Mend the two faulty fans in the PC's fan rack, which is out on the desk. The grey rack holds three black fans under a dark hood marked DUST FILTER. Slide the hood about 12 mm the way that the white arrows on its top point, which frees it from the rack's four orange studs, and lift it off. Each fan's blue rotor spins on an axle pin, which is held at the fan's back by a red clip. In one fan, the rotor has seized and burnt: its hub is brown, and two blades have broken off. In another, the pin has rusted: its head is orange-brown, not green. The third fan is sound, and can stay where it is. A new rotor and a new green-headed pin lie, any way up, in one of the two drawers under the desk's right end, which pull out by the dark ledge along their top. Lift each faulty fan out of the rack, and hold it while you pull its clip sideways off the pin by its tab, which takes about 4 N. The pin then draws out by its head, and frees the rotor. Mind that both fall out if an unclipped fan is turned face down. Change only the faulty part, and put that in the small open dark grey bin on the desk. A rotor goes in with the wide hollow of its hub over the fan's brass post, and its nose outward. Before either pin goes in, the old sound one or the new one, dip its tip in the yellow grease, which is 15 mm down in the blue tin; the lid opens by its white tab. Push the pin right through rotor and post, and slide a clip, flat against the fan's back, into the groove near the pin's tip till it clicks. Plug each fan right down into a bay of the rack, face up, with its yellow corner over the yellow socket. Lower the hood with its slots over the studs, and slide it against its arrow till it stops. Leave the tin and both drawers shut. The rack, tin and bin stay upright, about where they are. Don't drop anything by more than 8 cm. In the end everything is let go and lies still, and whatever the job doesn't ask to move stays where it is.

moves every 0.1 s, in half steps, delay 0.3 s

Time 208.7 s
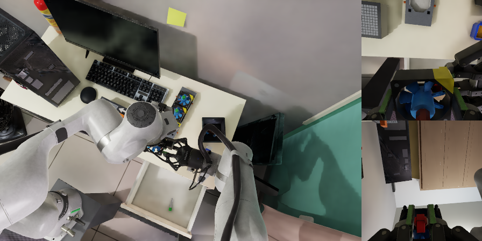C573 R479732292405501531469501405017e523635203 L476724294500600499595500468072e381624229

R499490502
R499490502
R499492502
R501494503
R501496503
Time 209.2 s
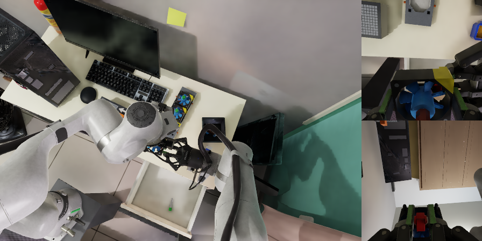C573 R479732292405500531469501405017e523635203 L476724294500600499595500468072e381624229

hold
hold
hold
hold
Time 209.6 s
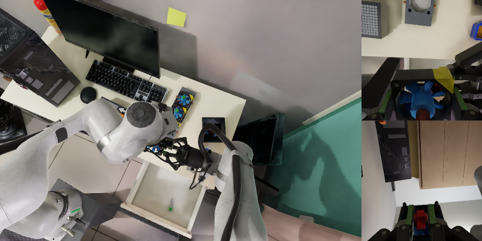C573 R479731292405500531469499405017e522635203 L476724294500600499595500468072e381624229

hold
R501502498500500500482
R501502498500500500482
R501502498500500500483
R500502500500500500488
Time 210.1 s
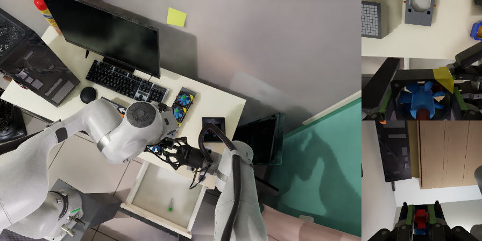C573 R479730292405500531469499405017e522635203 L476724294500600499595500468072e381624229

R500502500500500500488
R500502500500500500488
R507502498
R512502495
R519502493
R528502490
R535502488
R542504486
R557506478 L496502501
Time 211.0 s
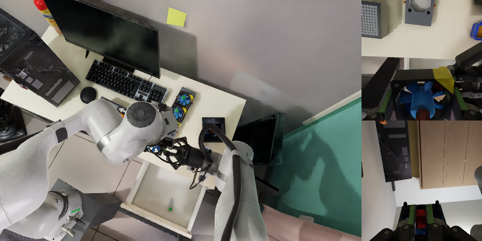C573 R479730292405500531469499405012e523635203 L476724294500600499595500468072e381624229

R573508474 L493504502
R575508473 L489504503
R574508477 L483504507
R552506482 L486504506
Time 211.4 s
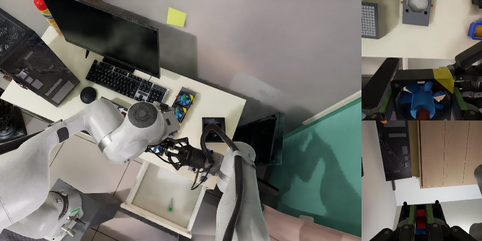C573 R481730291405499531469499405012e524635202 L478724293501600499594499467072e382624230

R523506488 L489502501
R507506492501494498490 L493502496
R503506490501494498490 L495502494
R503508490501494498490 L497500495
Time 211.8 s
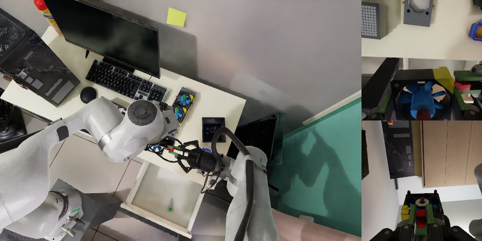C573 R490730289406500533467499406012e526635201 L477724295500600499595499469072e382624230

R503508490501494498490 L499496497
R504506493 L501494498
R505506497 L501494498
R504504499 L500496500
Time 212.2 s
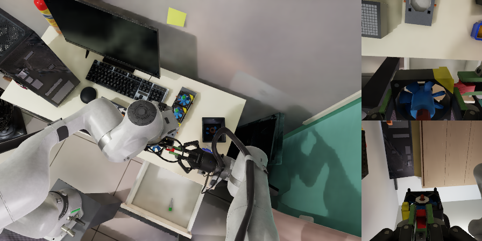C573 R490730289405500532468499405012e526635201 L476725295499600498595500469072e382624230

R504504499
R504504501
hold
hold
